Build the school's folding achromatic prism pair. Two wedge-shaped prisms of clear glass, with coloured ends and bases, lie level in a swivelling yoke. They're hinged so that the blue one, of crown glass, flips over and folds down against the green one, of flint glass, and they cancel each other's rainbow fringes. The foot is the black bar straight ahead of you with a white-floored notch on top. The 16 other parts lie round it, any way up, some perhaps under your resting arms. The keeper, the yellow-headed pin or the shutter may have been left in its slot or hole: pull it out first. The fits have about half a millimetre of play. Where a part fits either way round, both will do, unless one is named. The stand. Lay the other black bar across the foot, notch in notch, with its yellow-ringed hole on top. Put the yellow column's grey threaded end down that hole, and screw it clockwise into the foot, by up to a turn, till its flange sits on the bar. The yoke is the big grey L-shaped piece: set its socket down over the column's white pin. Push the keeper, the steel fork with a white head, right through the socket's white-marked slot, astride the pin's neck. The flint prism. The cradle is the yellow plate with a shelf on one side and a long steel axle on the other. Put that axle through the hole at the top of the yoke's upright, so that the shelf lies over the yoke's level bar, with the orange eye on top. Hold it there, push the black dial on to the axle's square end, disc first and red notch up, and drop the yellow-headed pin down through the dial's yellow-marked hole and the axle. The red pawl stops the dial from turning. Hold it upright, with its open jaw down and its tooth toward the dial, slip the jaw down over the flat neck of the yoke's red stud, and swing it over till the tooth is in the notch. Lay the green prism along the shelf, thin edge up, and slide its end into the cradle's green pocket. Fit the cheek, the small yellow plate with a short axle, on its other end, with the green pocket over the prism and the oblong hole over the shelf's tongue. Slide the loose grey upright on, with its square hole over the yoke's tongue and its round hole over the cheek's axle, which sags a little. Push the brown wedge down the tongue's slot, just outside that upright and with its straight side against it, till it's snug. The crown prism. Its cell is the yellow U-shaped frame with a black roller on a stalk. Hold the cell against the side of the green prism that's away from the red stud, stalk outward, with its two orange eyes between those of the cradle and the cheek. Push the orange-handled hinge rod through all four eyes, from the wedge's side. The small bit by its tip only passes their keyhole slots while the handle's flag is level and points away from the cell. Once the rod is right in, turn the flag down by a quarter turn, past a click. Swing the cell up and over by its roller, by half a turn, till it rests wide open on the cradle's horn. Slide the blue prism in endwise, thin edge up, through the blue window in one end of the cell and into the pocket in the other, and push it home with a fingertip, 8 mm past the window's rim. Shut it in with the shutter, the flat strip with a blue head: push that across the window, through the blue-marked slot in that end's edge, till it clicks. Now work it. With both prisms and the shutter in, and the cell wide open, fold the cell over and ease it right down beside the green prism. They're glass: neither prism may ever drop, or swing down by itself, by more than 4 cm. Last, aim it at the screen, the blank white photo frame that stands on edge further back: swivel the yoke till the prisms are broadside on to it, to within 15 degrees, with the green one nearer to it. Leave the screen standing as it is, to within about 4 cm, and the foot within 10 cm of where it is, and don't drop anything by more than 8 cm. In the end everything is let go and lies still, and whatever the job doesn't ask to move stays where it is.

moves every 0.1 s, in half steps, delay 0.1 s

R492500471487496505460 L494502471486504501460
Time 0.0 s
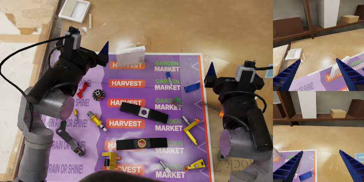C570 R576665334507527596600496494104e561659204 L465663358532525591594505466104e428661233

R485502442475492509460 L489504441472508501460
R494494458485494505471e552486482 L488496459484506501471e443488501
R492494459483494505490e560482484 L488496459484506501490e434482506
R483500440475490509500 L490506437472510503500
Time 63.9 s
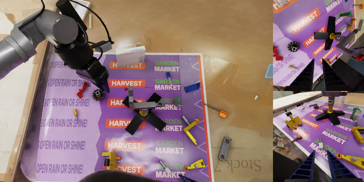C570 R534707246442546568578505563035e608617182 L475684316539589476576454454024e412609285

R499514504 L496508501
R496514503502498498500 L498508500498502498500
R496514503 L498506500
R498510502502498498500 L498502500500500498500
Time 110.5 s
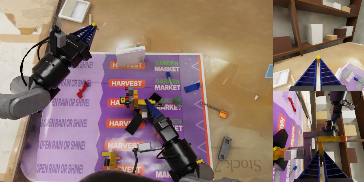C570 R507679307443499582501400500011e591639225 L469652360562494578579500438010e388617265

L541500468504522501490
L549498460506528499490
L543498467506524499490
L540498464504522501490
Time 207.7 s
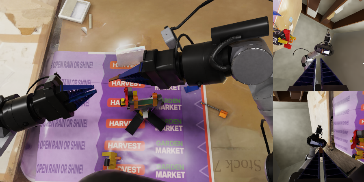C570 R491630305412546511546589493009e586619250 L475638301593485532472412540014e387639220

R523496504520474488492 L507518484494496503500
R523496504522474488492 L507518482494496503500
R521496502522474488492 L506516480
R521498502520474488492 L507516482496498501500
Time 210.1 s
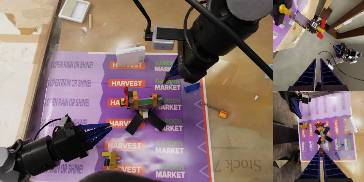C570 R522633306459591491505512599009e581585261 L484658280590501544475418552014e391635197

R510570498507490495492 L504512489496498501500
R506574497506492497492 L504512489
R506546499504496497492 L503508493
R504546499504494497492 L503508493498498502500
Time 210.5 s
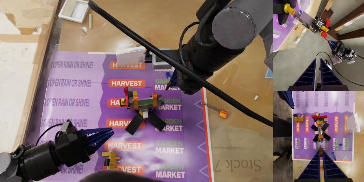C570 R524647306463593493497506600009e584590259 L485660278589502545475419554014e392635195

R505560503506494497492 L502512489496496503500
R506574497504494497492 L504512487
R502546498 L503508493
R502546498502496498492 L503508493498498500500
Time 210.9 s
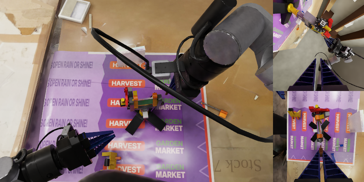C570 R525658306464593495494503600009e586595258 L486661276589504546475420554014e393634193

R502554502506494497492 L502512491
R503558495504494497492 L502510491496498503500
R502544498 L500510492
R500528498 L501506494
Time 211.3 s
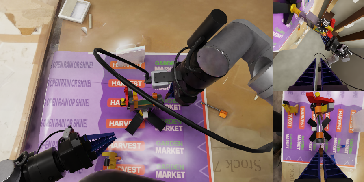C570 R526668306466594496491501600009e586600257 L486663275588505547475420555014e393634191

R494522499502498500492 L501506494
R490520500 L503508493498498500500
R489520498 L503508493
R492516500502498498492 L501506496
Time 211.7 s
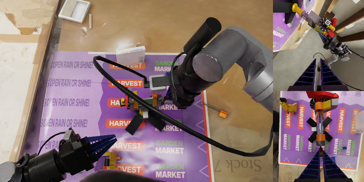C570 R525673306466594496489500599009e586602257 L487664274588506547475421556014e394634190

R494514499 L499506496
R492512500 L499508496498498502500
R492514500 L501508494
R494512499 L501504496
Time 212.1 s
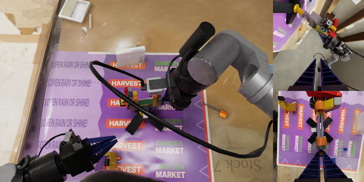C570 R523676305467594496489500599009e585603257 L487665273588507548475421556014e394634190

R498508500
hold
hold
hold
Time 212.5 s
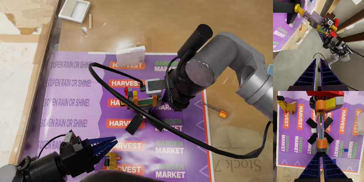C570 R523677305467594496489500599009e584604258 L487665273587507548475421556014e394634189

R496506503502498500492
R494510501
R496508499
R498510500
R498514500
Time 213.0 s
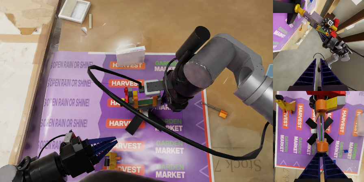C570 R522679305467594497488499599009e584605258 L487665273587507548475421556014e395633189

R500510500
R500510500
R500512500
R500510500
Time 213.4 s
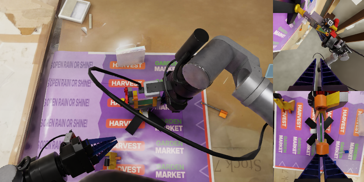C570 R522681305467594497488499599009e584606258 L487665273587507548475421556014e395633189

R500510500
R500514500
R500510500
R500506500
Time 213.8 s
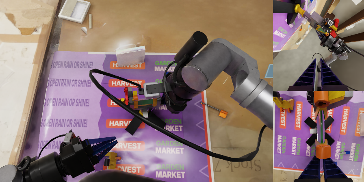C570 R522683305467594497488499599009e583607257 L487665273587507548475421556014e395633189

R500506500
R500506500
hold
hold
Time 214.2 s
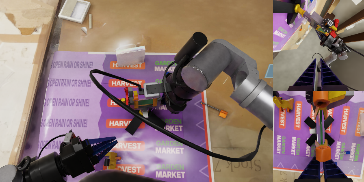C570 R522684306467594497488499599009e584607257 L487665273587507548475421556014e395633189

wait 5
R500502492500514500492
R501502484500530500492
R500504478500534498492
R498504478500534498492
R497502476500532500492
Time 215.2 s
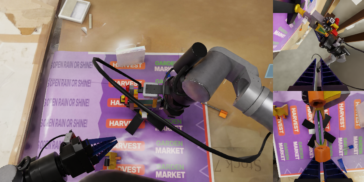C570 R522684303468595504511499599009e587607255 L487665273587507548475421556014e395633189

R496502476500532500492
R494502477498534500492
R492502477500534500492
R490502478500532500492
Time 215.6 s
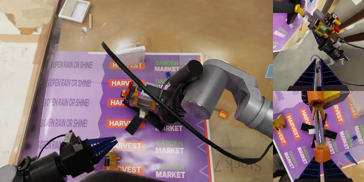C570 R521684299470595513537499593009e590608252 L487665273587507548475421556014e395633189

R490502480500532500492
R493502485500518500492e501516494
R491502487500514500492e497518496
R489502486498522502492
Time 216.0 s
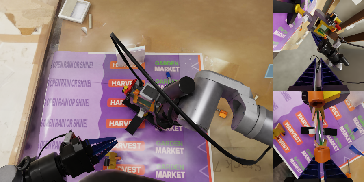C570 R520684297474595519555499584009e590610251 L487665273587507548475421556014e395633189

R489502486498520502492
R489502486498520500492
R487502486500524500492
R488502488500520500492
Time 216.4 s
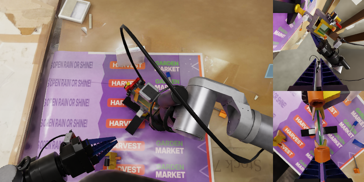C570 R519684295477595523569499572009e589611251 L487665273587507548475421556014e395633189

R492502491500508500492
R495502495
R497502496
hold
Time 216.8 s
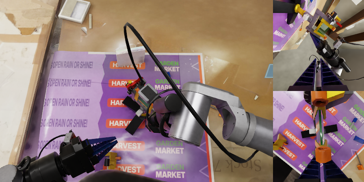C570 R518684294479595525573499568009e588612252 L487665273587507548475421556014e395633189

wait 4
R498500498498500500520
R498500498498500500520
R500500498500500500514
hold
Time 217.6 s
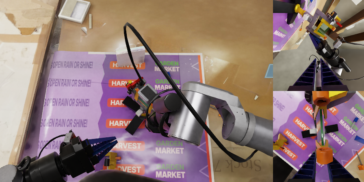C570 R518684293479595524573500568027e588612252 L487665273587507548475421556014e395633189

hold
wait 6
R509470496
R517442491
R537466501500494498520
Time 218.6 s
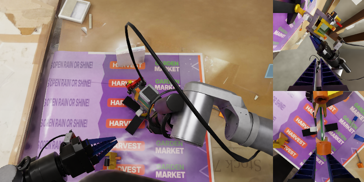C570 R519681292479595523574500568028e590611251 L487665273587507548475421556014e395633189

R558504507499490496520
R567520508497494496510
R563522508495492497500
R563526510495492497500
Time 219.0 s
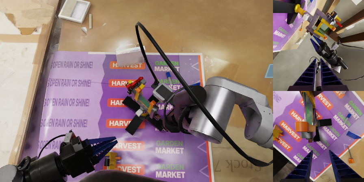C570 R531680293480596521568498573047e596607246 L487665273587507548475421556014e395633189

R565528512497494496500
R565528510497492496500
R565528508495492497500
R567528508495494495500e512512479
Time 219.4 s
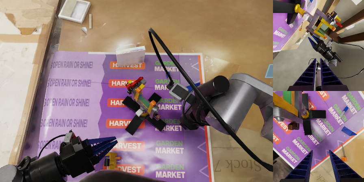C570 R544686296481597518563498578047e601607241 L487665273587507548475421556014e395633189

R567530510497494494500e509514482
R565528512497492496500
R565526512495492497500
R567528510495494497500
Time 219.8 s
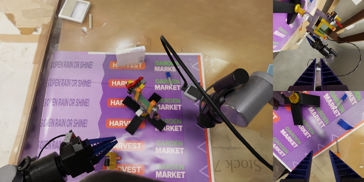C570 R558691298483598514557498582047e603608238 L487665273587507548475421556014e395633189

R567528510497494496500
R567528508497494494500
R565528510495494495500
R563528508495492497500
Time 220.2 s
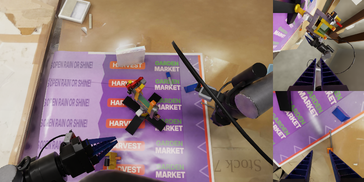C570 R572697300486598511551497586047e603608237 L487665273587507548475421556014e395633189

R554524508497494496500
R540518505
R525522503498498500500
R519526503498496500500
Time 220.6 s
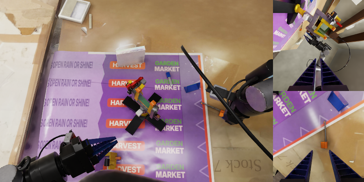C570 R582701302488599509547498588047e603610237 L487665273587507548475421556014e395633189

R515526501
R513520502
R511516502500498498500
R508514500
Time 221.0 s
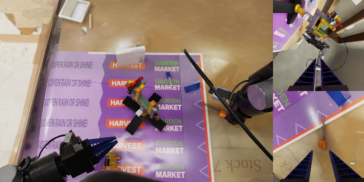C570 R585706302488599508546498589047e602612238 L487665273587507548475421556014e395633189

R506512501
R508512500
R509514502498498500500
R506510501
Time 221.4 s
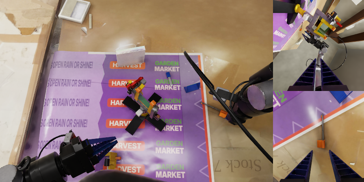C570 R587708303489599508545498589047e601613238 L487665273587507548475421556014e395633189

hold
hold
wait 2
R496512501
R496522501
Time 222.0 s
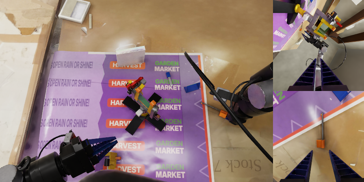C570 R587709303489599507545498590047e600614239 L487665273587507548475421556014e395633189

R498524500
R502520500
R502518500
R502516500
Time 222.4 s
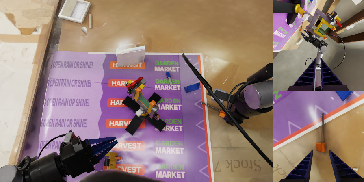C570 R587713303488599507544499590047e599616240 L487665273587507548475421556014e395633189

R502516500
R502512500
R502510498
R502508500
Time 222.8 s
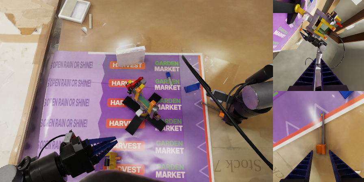C570 R587715303488599507545499590047e598617240 L487665273587507548475421556014e395633189

R502506498500500498460
R502504498500500498460
R500502500500500500468
R498502500500500500474
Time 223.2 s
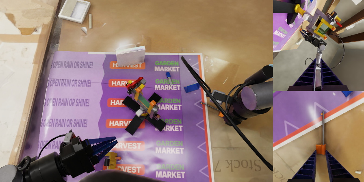C570 R587716303489599507545498589027e597617240 L487665273587507548475421556014e394634189

R498502500500500500474
R500502500500500500474
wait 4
R496472499 L500500502502506502506
R491442498 L500498502507510505506
R493432503 L501496504509510504500
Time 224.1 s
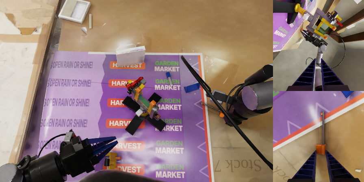C570 R587713302489599506545499589027e598616240 L487665273588507546478420556018e394634191

R477438498499502504490 L503498504507510505500
R466440492497504505490 L501498504507512505500
R460438491497502505490 L501498504509512504500
R473456495 L499498504507508503500
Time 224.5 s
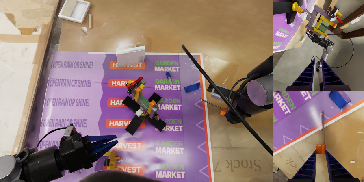C570 R582700301487599505547502588027e602609239 L488665273591508540484417553019e391634196

R475458497498502502490 L499498504505508503500
R468446490497504505490 L501498504507510503500
R460436493499502506490 L501498504509510504500
R475458495 L501500504507506503500
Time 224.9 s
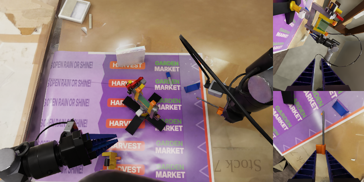C570 R575690299484599502549506587027e603605239 L488664274594508534489414550019e389635200

R475458495498502502490 L501498504507508503500
R467446488496504503490 L501498504507510505500
R460436493499502504490 L499498504507510505500
R475458495e498496502 L500498502505508503500
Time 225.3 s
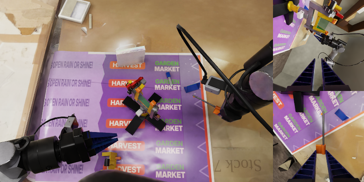C570 R569680297482598501550509586027e603601239 L488664274595509529494412546019e387635204

R475458495498502502490e497496505 L501500504507508503500
R465450488497504505490 L501498504509510504500
R458438492497502507490 L499498504509510504500
R475456495 L499498504505508503500
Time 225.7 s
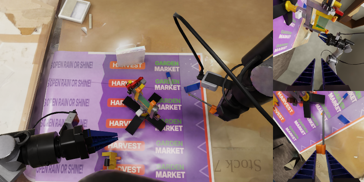C570 R562670294479598498552512585027e603599240 L488664275597510523499409542019e386635209

R475458497498502502490 L499500504505508503500
R465448488496502503490 L501498504507510505500
R460438491499502504490 L501498504509510504500
R475458495 L500498502507506503500
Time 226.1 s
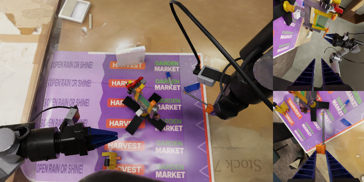C570 R556660292477597496553516583027e602595242 L488663275598512518504408539019e385635213

R470460493499502504490e495468507 L499500504507508503500
R459452485495504505490e492462510 L501498504507510505500
R457446488497504505490 L501498506509510504500
R472466491 L500498502505508503500
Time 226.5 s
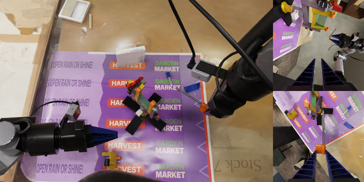C570 R548650290473596494555520581027e600590244 L488663276598513512508406534019e384635217

R461492489497502505490 L500500502505508503500
R441508481493506505490 L500500502507510505500
R430512477493504507490e487498515 L501498504509512504500
R459508485497502505490e493490507 L500498502507508503500
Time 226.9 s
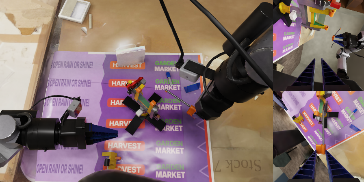C570 R538649287469595492557525579027e598589247 L488663276599515507513405529019e384635222

R463518487497502505490 L500500502505506503500
R448528481495506507490 L500500502507510505500
R440534475493506505490 L501498504509512504500
R462524485494502503490 L500500502505508503500
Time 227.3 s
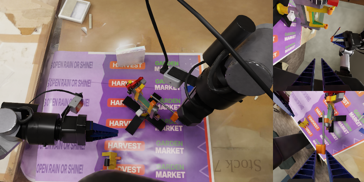C570 R528653283465593490558530576027e596590249 L489662277598517501517404523019e383634226

R461524485495502505490 L504502501505506503500
R448530483495506507490 L510502500507510505500
R443534476493504507490 L513500502507510505500
R460524483495502505490 L509500502505506503500
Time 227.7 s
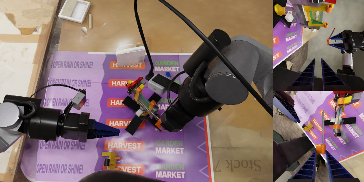C570 R518658280461591487559536573027e593594252 L490663277598520497520404518019e384634230

R467520488496502503490 L512504500
R468518490496504503490 L518506497
R469518488497502505490 L520502498
R476514490497502505490 L518500499
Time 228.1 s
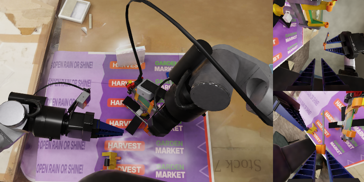C570 R511662277458590485559539570027e590598254 L493663277598521495522404517019e385635232

R480512492 L514500499e511514502
R485510495 L512502498e510512500
R487508494498502500490 L508500499
R487508494 L508500500
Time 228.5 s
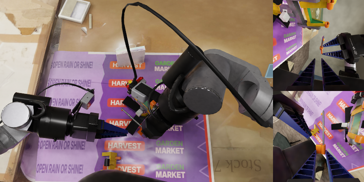C570 R507664276457589484559541569027e589600255 L495664277598521495522404517019e386637233

R487508496498502502490e496518501 L510500500
R489508496e498518498 L510500498
R491504498 L506500499
R496500499
